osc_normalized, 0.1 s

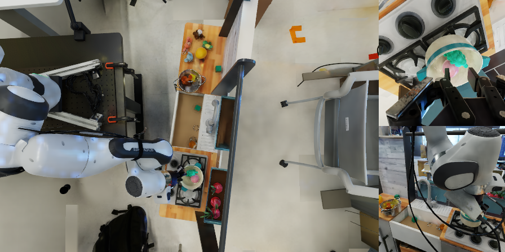R 623 -401 141, 42 -12 -90, 59 79 17, 30. Camera 660 -190 1092, 0 4 -100, 100 -2 0

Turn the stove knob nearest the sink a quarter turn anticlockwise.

[-0.019, 0.016, 0.000, 0.027, 0.027, -0.094, 0.34]
